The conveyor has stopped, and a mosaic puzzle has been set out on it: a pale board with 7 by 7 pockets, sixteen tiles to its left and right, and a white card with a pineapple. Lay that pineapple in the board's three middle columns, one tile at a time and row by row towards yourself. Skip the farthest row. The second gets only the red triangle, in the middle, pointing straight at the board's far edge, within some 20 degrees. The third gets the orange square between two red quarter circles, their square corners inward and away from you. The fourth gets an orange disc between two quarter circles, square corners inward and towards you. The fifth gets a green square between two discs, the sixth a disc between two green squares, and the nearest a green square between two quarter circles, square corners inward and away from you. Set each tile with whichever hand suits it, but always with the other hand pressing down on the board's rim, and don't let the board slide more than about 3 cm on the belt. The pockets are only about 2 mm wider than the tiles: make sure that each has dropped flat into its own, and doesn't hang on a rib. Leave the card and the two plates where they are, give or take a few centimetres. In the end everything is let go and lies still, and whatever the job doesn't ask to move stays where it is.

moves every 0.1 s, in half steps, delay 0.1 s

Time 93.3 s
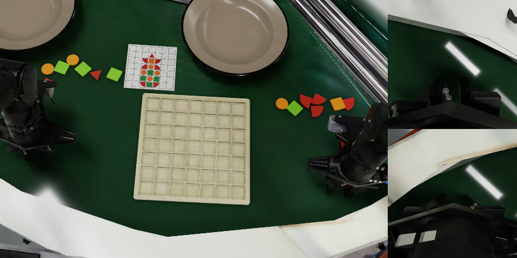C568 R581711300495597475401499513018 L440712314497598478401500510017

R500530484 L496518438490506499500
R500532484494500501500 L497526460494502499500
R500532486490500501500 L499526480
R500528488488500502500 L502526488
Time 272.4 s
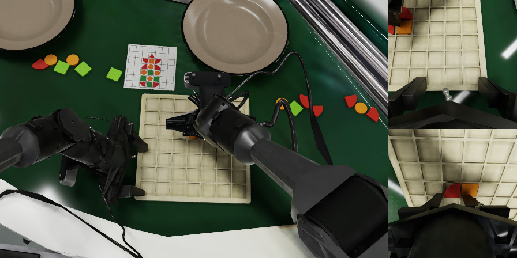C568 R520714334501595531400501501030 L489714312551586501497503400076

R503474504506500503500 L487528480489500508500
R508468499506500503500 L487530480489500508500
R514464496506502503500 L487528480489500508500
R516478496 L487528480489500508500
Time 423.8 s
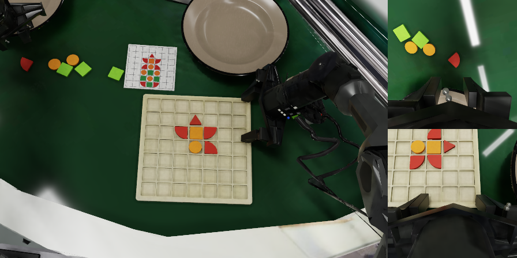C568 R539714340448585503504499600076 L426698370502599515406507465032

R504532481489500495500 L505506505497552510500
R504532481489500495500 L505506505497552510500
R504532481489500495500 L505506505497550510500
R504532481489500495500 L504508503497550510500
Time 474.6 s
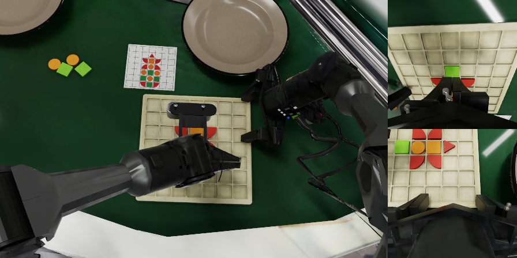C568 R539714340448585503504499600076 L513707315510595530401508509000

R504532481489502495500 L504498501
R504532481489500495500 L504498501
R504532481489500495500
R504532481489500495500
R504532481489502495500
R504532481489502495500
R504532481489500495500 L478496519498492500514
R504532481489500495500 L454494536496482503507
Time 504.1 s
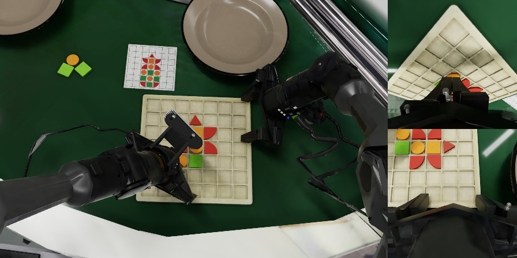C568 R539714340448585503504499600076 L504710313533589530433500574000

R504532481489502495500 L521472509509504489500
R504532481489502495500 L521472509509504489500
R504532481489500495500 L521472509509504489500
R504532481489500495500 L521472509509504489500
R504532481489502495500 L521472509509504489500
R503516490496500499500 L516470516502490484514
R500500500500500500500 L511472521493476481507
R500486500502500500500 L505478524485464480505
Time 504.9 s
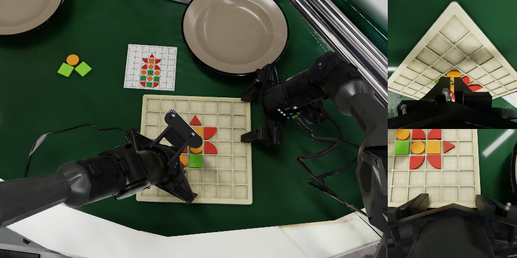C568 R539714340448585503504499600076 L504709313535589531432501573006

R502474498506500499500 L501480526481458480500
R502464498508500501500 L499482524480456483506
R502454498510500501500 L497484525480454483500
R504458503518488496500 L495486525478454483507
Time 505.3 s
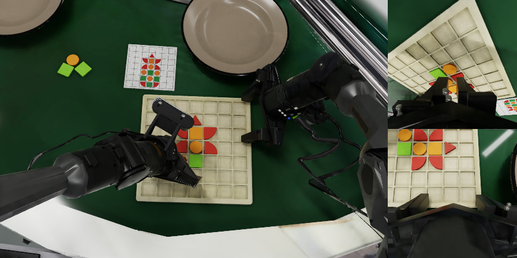C568 R539712339448585504504498600076 L504707316535589530418513555012

R509466505523474493500 L493488525478454483505
R513474506527464488500 L493490523478456483507
R513476508528458486500 L495492523476456483505
R513474510530456486494 L493494523476456483507
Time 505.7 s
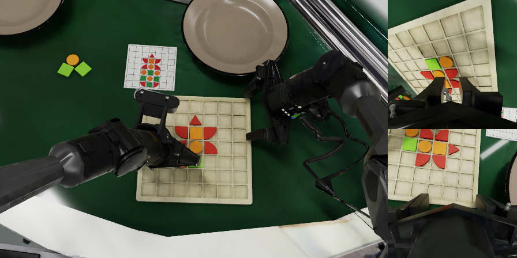C568 R540709339450586505491489599076 L502705319534590528408525531021

R512470513531456488494 L493496523476456485505
R512468513531454488495 L493496523476454485507
R512468513530454486500 L493496523476454485505
R512468515528454486500 L493496521474454483507
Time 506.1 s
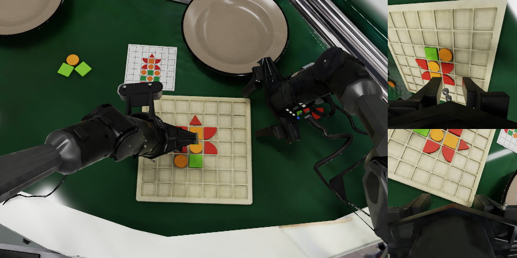C568 R542708340453588505467477592070 L501705322534591525406534505030

R512470515528456484500 L493496521474456483505
R512470515528456484495 L493498521474456483507
R510472513526458486495 L494498519476458485505
R506472513523468489500 L498498514480468488500
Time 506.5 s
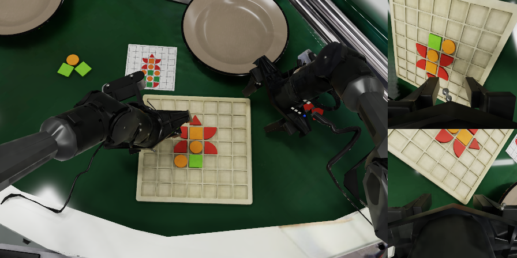C568 R544707341458591504445471578067 L499704325535591522411540477039

R506472513523466489500 L501498510489482491500
R508470515524462487500 L503498506493492495500
R510470517526456484500 L504498503497496496500
R512468517528454484500 L504498503
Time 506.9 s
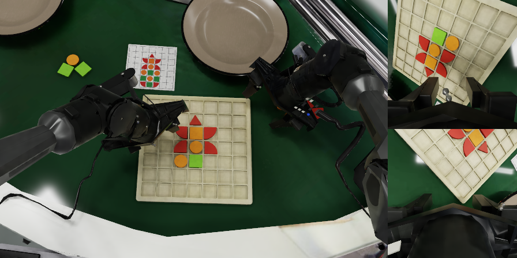C568 R545706341461592504430468564066 L498704327536591520415541466040

R508472515523468489500 L504498503
R504474514517482492500 L504498503
R502476514511492494500 L504498503
R500476514512496496500 L504498503
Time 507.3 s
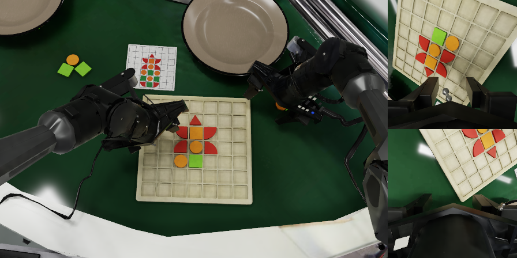C568 R547705341464593504420467550066 L498704327536591520415541466040

R500476512510496497500 L504498503
R500476512510498497500 L502498502
R500476512510498499500
R500476512510498499500
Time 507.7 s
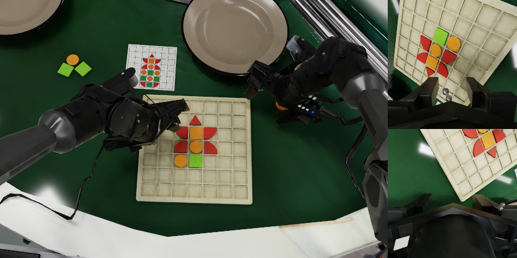C568 R547705341465593504420467550066 L499704327536591520416541465040

R500476512510498499500
R500476512510498499500
R500478512510498499500
R500478512510498499500
R500476512510498499500
R504474516515484494494 L497498506491488495500
R508470517523470489494 L493496511485476492500
R511468519526460484495 L490496513478466489508
R513466519528454482500 L490496513476464487508
R513466520526454482500 L489498511476462487508
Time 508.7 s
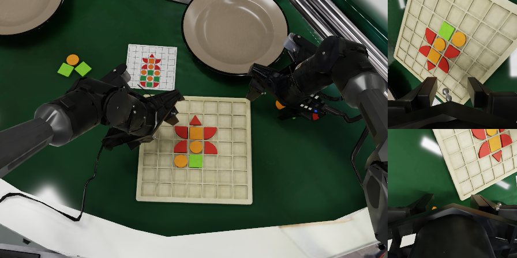C568 R548704342468594505412468536059 L498703329538591518423542452045

R513466520526454482500 L491498511474462487505
R513466520526454482495 L491500509474462487506
R513466520526454480495 L491502509472462486505
R513466520524454481495 L491502507472464486506
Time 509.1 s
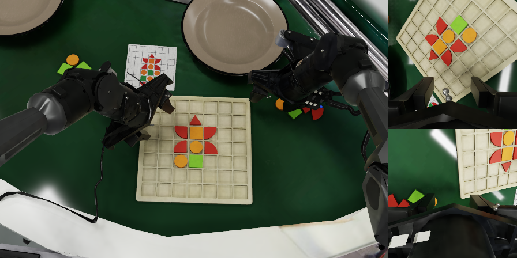C568 R550703343473596505404473510055 L496703332541590516438540432055

R513468520524454481500 L491504507470464486500
R513470520524452481500 L491504507470464486506
R513470522524452481500 L491506507468464486505
R513470522522454481500 L493506505468464486506
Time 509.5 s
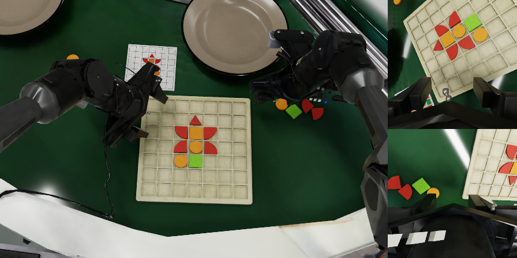C568 R552702343479598506403480484052 L494703335544589513457534417062

R513470522522454481500 L494506503466464486505
R513474522519454479494 L494508503466464486506
R515476522519454479494 L494508503464464485500
R515476522517454480494 L494508501464464485506
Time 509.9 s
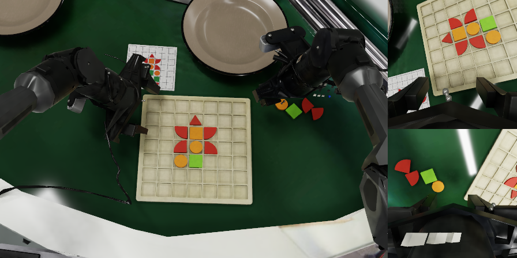C568 R554701344485599507409489459048 L492705339547587511477524406070

R515480522515452480500 L496508501464464485505
R513482520514460482500 L499512494470476488500
R511484519512468484500 L504516487477488493500
R509484519513476488500 L508516483481496496500
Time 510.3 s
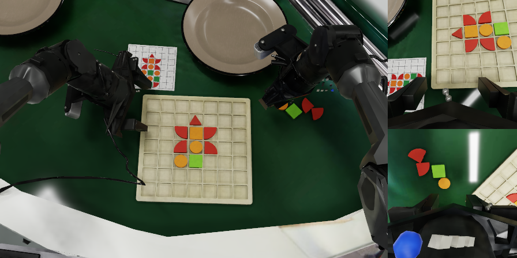C568 R556701345490599507421497439044 L490707342550586508495512401075

R509482519513480488500 L510514481484498498500
R509482519513482488500 L508512481486498498500
R507482519511486490500 L508506481487500496500
R509484521513476488500 L508502481489500495500
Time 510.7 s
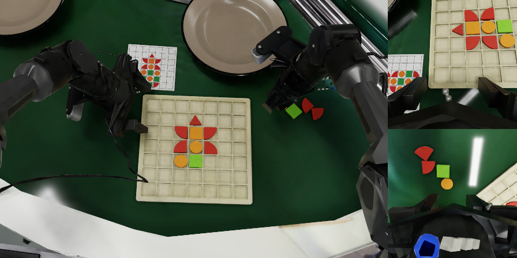C568 R557701345493599508427500432044 L490710342550587505497508400075

R511484521512466484500 L508498481489500495500
R511484519512470484500 L508496481490500497500
R509482519511482489500 L508496481492500497500
R506482517509492493500 L508496481491500495500
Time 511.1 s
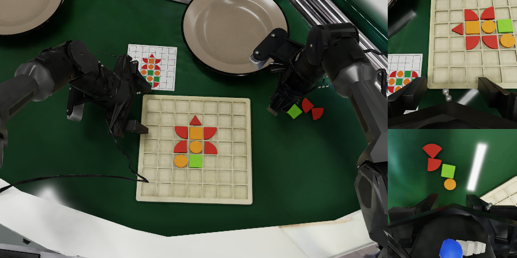C568 R558702346496600508437504423044 L490711342550586505497508400075

R504480518509496495500 L508496481492502497500
R504480516509496495500 L508496481492502497500
R504480516511496494500 L508496481490500497500
R504482516509496495500 L508496481492500497500
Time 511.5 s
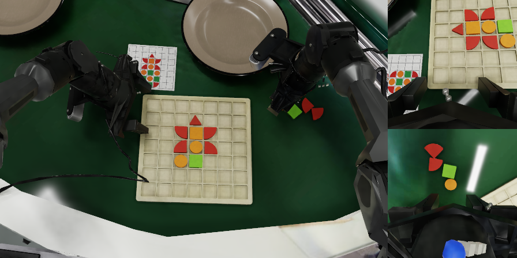C568 R558702346496600508438504422044 L490711342550586505497508400075

R504482516509496495500 L506496481492500497500
R504482516509496495500 L506496481492502497500
R504480516511496494500 L506496481492502497500
R504480516512496496500 L506496481492502497500
R504482514510498497500 L508496481492502497500
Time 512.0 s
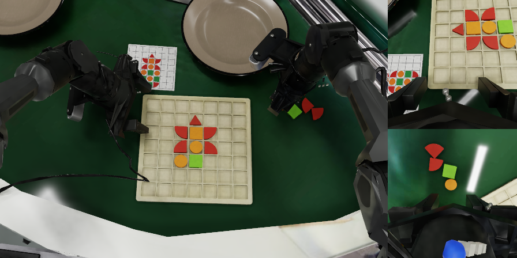C568 R558702346497600508438504422044 L490711342550586505497507400075

R504482512508498497500 L508496481492502497500
R504482512508498497500 L508496481492502497500
R502482512508498497500 L506496481492502497500
R502482514510498497500 L506496481492502497500
R502484514510498497500 L506496483492500497500
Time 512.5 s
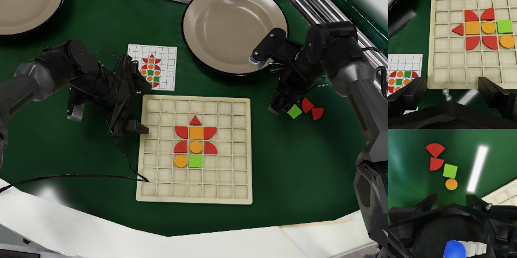C568 R558701347497600508438505421044 L490711342550586505497507400075

R502484512508498497500 L506496485492500497500
R503484510508500497500 L506496485492500497500
R503484510508500497500 L506496485494500497500
R504484512508500499500 L506498485494500497500
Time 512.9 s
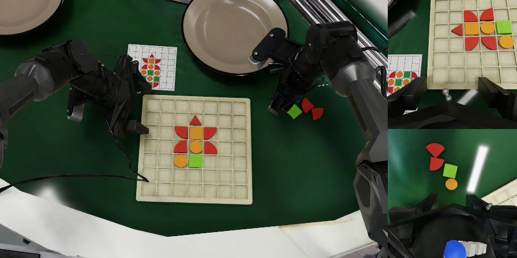C568 R558701347497600508438505421044 L490711342550586504497507400075

R503484510508500497500 L504498485494500497500
R503484510508498497500 L504498485494500497500
R504484512508498497500 L504498485494500497500
R503484510508500497500 L504498485494502497500
R503484510508500497500 L504498485494502497500
R501486510508500499500 L504498483494500497500
R503486510508500499500 L504498483492500497500
R504486512508500497500 L504498485492500497500
R504486512508498497500 L504498483492500497500
R504486512508498497500 L504498483492500499500
R503486510508500497500 L504498485492500499500
R503486510508500497500 L504498485492500497500
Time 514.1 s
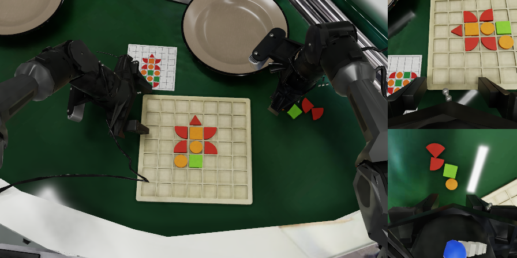C568 R558701347497600508439505421044 L490711342551586504497507400075

R503486510508500497500 L504498485494500497500
R503486510508500499500 L504498483494502499500
R501486510508500499500 L504498485494502499500
R501486510508500499500 L504498485494500499500
R501486510508500499500 L502498486494500499500
R501486510508500499500 L502498486494500497500
R501486510508500499500 L502498486494500499500
R501486510508500499500 L504498485494502499500
R501490508 L504498485494502499500
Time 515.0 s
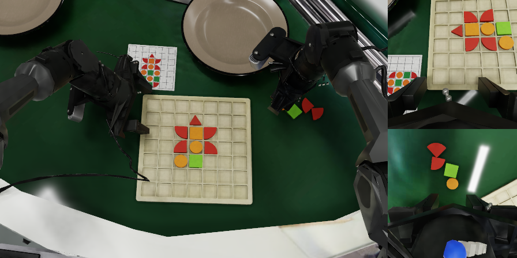C568 R558701347498600509439506421044 L490711342551586504497506400075

R501494504 L504498485494500499500
L502498486494500497500
L502498486494500497500
L502498486494502499500
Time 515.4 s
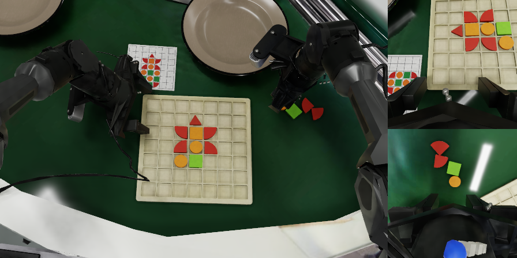C568 R558700348498599512439508421044 L490711342551586504497506400075

L504498485494502499500
R502520500496500499500 L504506483492502499500
R502540500490500497500 L504514483492502501500
R502556498486500498500 L504520483492502501500
R500566498484500498500 L504522483492502503500
R500562500486500498500 L502522482492502503500
R498556502488500498500 L502520482492502503500
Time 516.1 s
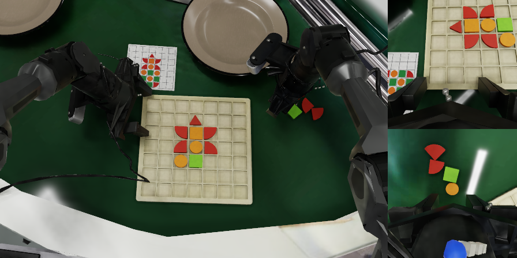C568 R559708347499600504439503421044 L490713341550587502497504400075

R498540502492500499500 L502514482492502501500
R500530502494500499500 L501516480492502501500
R501524504494500499500 L499520476490502503500
R500522502494500499500 L499524474490502503500
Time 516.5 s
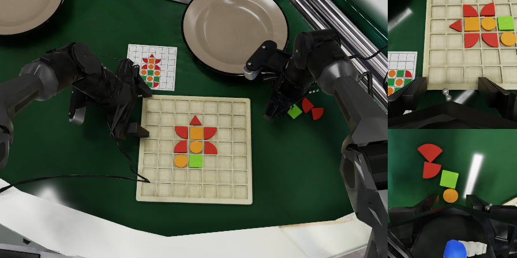C568 R559714347500600500439500420044 L490714341549587502497504400075

R502522498494500499500 L498528472488502504500
R501520496494500499500 L498528472488502504500
R501518494494500501500 L499528474488502504500
R501518492494500499468 L498528472488502504500
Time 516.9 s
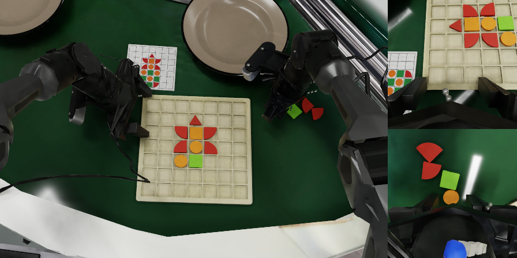C568 R559716347500600499439499420044 L490714341549587502497504400075

R503520490492500499468 L498526472488502504500
R503520492492502499482 L499528474488502504500
R505522491492502499489 L498528472488502504500
R505526489492502499489 L498526472488502504500
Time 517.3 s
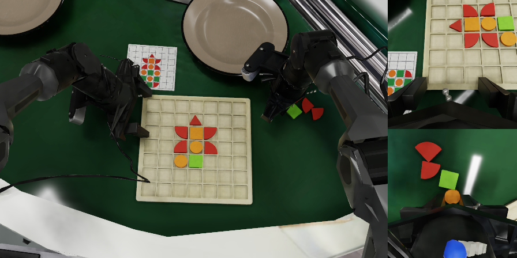C568 R558716347500600499440499420024 L490714341549587502497504400075

R504530487490500499489 L499526474488502504500
R504530487490500499490 L498526472488502504500
R504530487490502499490 L498528472488502504500
R504530487490502499490 L499528474488502504500
R506530487490502499490 L499526474488502504500
R506530487490502499490 L498526472488502504500
R506530487490502499490 L498526472488502504500
R506530487490502499490 L498528472488502504500
R506530487492502499490 L499528474488502504500
R506530487490502499490 L499526474488502504500
R507528489492502499490 L498526472488502504500
R506528487492502499490 L498526472488502504500
R506528487492502499490 L499528474488502504500
R504528487492500499490 L499528474488502504500
R503498494498500500490 L499526474488502504500
R500470500506500501490 L498526472488502504500
R500462500508500501490 L498526472488502504500
R500454500510500501490 L498528472488502504500
R496456501506516503490 L498528472488502504500
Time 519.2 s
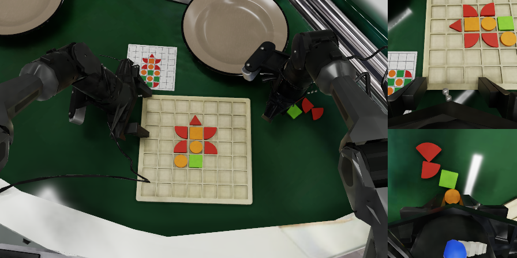C568 R558714347500600500440500420024 L490714341549587502497504400075

R490464499503530504490 L498526472488502504500
R488472500499542504490 L498528472488502504500
R486472502499544504490 L498528472488502504500
R484472502498544502490 L499526474488502504500
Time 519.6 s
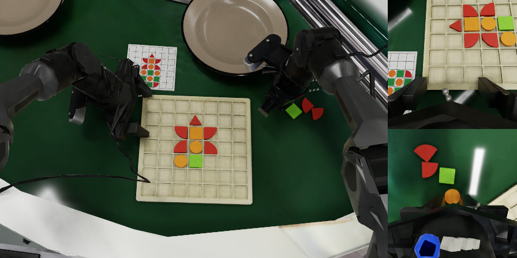C568 R557711348499600503427501431024 L490714341549587502497504400075

R484476500496544503490 L499526474488502504500
R484482500496546503490 L498526472488502504500
R486488500494546503490 L498528472488502504500
R486494500494546501490 L499528474488502504500
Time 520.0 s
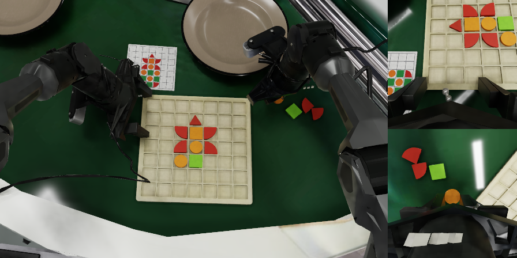C568 R554709348499600502412500452024 L490714341549587502497504400075

R488494500492544501490 L499526474488502504500
R490494497494530501490 L498526472488502504500
R496490497498514500490 L498526472488502504500
R498490498 L498526472488502504500
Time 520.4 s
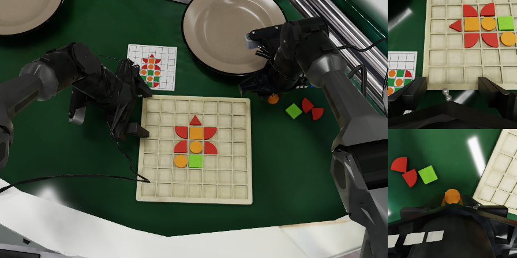C568 R552709349499600499404498472024 L490714341549587502497504400075

R498490498 L498528472488502504500
R498490498 L499528474488502504500
R498488498 L499526474488502504500
R500488498 L499526474488502504500
R500490498 L498526472488502504500
R500490498 L498526472488502504500
R500488498 L499526474488502504500
R500490498 L499528474488502504500
R500490498 L498528472488502504500
R500488498 L498526472488502504500
R477486479507492507490 L498526472488502504500
R456482457514482514490 L498526472488502504500
R459480467514484514490 L499528474488502504500
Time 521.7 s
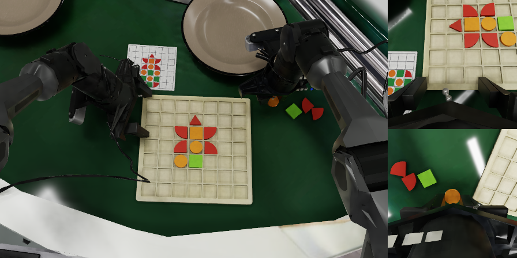C568 R552710346498600499404498472024 L490714341549587502497504400075

R447478467520480515490 L498528472488502504500
R440478458525478519490 L498526472488502504500
R455482468520482515490 L498526472488502504500
R449484468524480515490 L499528474488502504500
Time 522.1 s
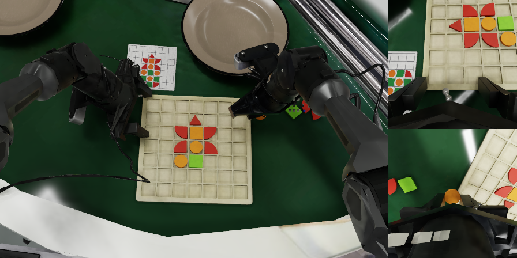C568 R544708338489599508408493462024 L490714341549587502497504400075

R442486461526478515490 L498528472488502504500
R454488472522484511490 L498526472488502504500
R448490471524482511490 L499526474488502504500
R441492463528480512490 L499528474488502504500
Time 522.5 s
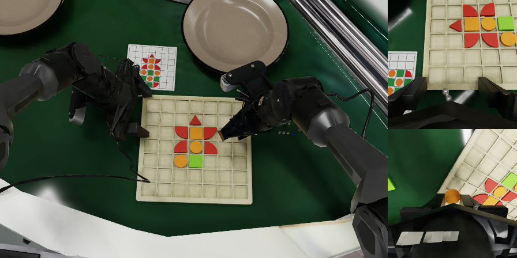C568 R537707331482597516413492451024 L490714341549587502497504400075

R454492474524484511490 L498526472488502504500
R450494472525482509490 L498526472488502504500
R448496471527482508490 L499526474488502504500
R457496478523486507490 L499526474488502504500
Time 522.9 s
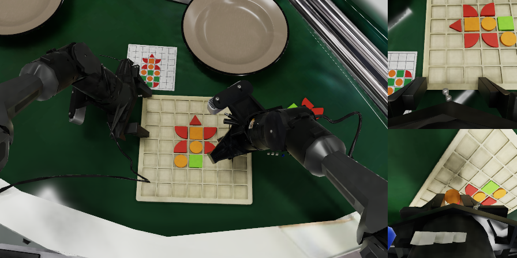C568 R530707324475594525419494442024 L490714341549587502497504400075

R457498481523486507490 L498526472488502504500
R462496487521488505490 L498526472488502504500
R464496489521488503490 L499526474488502504500
R469496492519490504490 L499526474488502504500
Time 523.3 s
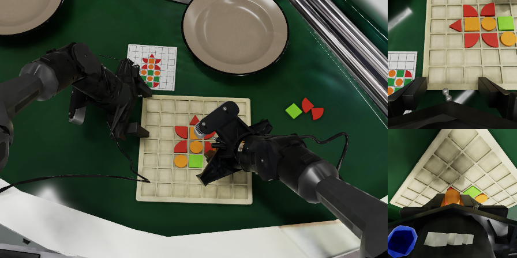C568 R523708318470590531425498434024 L490714341549587502497504400075

R475496495517492504490 L498528472488502504500
R482494504513496504490 L498526472488502504500
R489500511506500501490 L498526472488502504500
R494504515502500500490 L498528472488502504500
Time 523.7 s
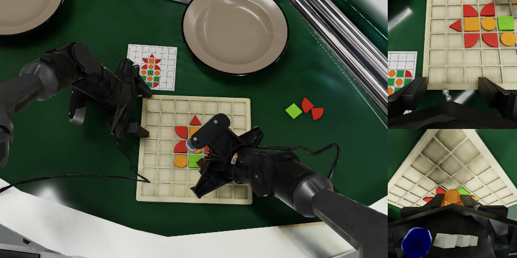C568 R520709315468589534429501430024 L490714341549587502497504400075

R494510515498500500490 L498528472488502504500
R494514515496502499490 L499526474488502504500
R496516515494502499490 L499526474488502504500
R496510517 L498526472488502504500
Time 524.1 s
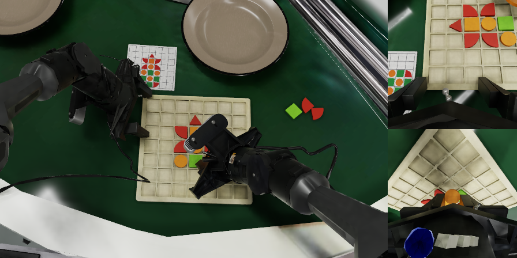C568 R520711315469590531429500430024 L490714341549587502497504400075

R498504516 L498526472488502504500
R498500516 L498528472488502504500
R498498516 L498528472488502504500
R496498517 L499526474488502504500
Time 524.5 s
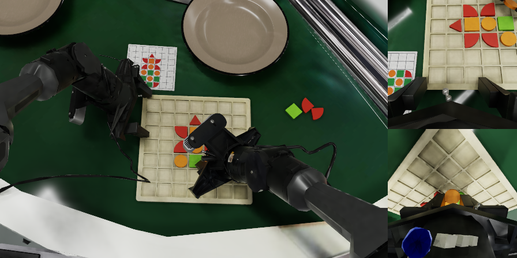C568 R520712315469591529429499430024 L490714341549587502497504400075

R498498516 L499526474488502504500
R498498516 L498528472488502504500
R498498516 L498526472488502504500
R498498514 L498526472488502504500
R498498516 L499528474488502504500
R498498516 L499526474488502504500
R498498516 L498526472488502504500
R498498516 L498526472488502504500
R498500516 L499526474488502504500
R498502512 L498528472488502504500
R497502508 L498526472488502504500
R497500508 L498526472488502504500
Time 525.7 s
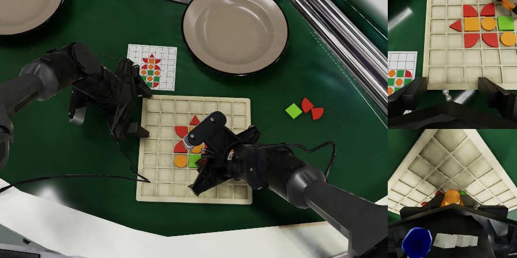C568 R520712316469591529428498430024 L490714341549587502497504400075

R497498508 L499526474488502504500
R497496508 L498528472488502504500
R497496508 L498528472488502504500
R497496508 L498526472488502504500
R497496508 L499526474488502504500
R497496508 L498528472488502504500
R497498508 L498528472488502504500
R497498508 L499526474488502504500
R497498508 L499526474488502504500
R497496508 L498526472488502504500
R497498508 L498528472488502504500
R499498506 L499526474488502504500
R499498506 L498526472488502504500
R499504506500500500490 L498526472488502504500
R499512506498500498490 L499528474488502504500
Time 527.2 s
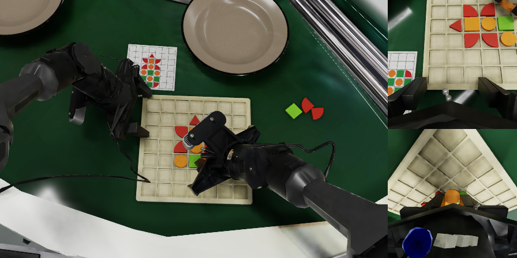C568 R520712316469591529428498430024 L490714341549587502497504400075

R501516506 L499526474488502504500
R502518502496500497490 L498526472488502504500
R504516499 L498526472488502504500
R504516497496500497490 L498528472488502504500
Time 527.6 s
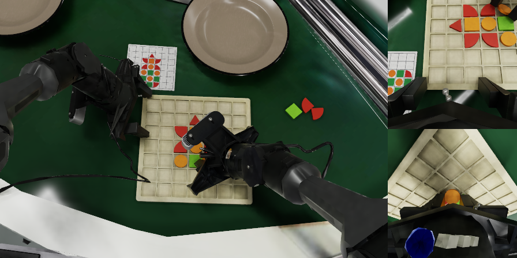C568 R519714316470591528428498430024 L490714341549587502497504400075

R507516493 L498528472488502504500
R511516489 L499526474488502504500
R514516486496502497490 L498526472488502504500
R516518484494502497490 L498528472488502504500
R520518481494502497490 L498526472488502504500
R521518477493502495490 L498526472488502504500
R522520469493500495490 L498528472488502504500
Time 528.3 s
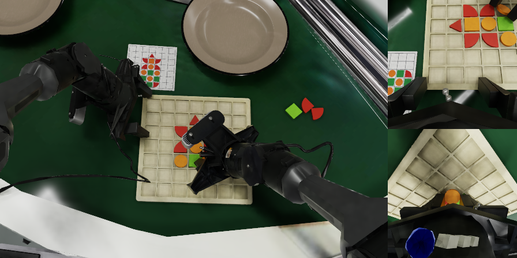C568 R520714317470591528428498431024 L490714341549587502497504400075

R521522461491498493490 L498528472488502504500
R518520465491498495490 L499526474488502504500
R512518470491498495490 L498526472488502504500
R519520477491502495490 L498526472488502504500
